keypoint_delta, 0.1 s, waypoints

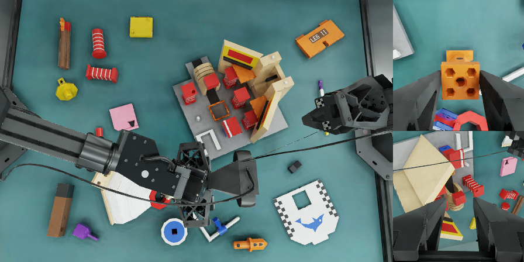R 203 523 132, -47 88 -5, -84 -47 -26, 26. L 34 712 37, 25 97 1, 7 -1 -100, 34. Camera 784, 3 98 21, 100 -3 0

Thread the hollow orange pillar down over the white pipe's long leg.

R491508499502500499509506501 L500496500497500534502500467
